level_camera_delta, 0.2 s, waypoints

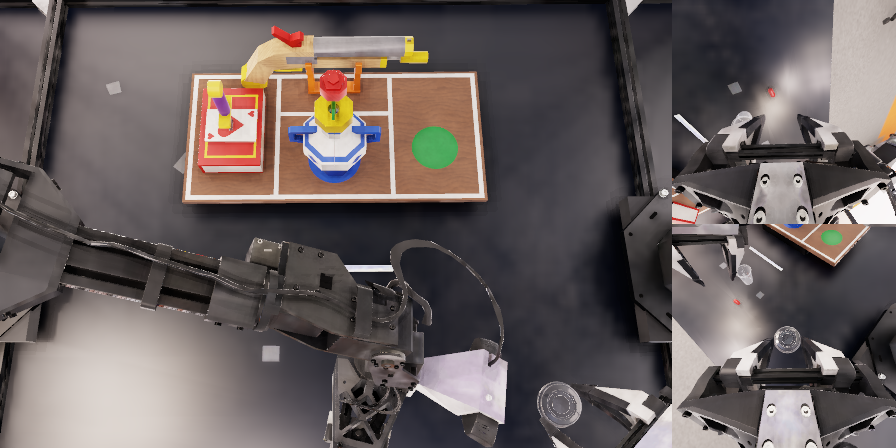R 244 610 -35, -49 70 52, 74 1 67, 46. L 24 627 -29, -7 95 -31, -23 -32 -92, 57. Camera 693, -1 96 27, 100 1 0

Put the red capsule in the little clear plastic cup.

R500500500500500500496 L519498494523482498501
